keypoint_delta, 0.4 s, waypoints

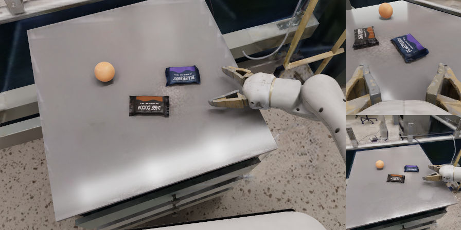R 120 701 402, -87 34 35, 37 -1 93, 102. Camera 740, -1 91 40, 100 1 0

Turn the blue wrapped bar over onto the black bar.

R463443517545574498522557476
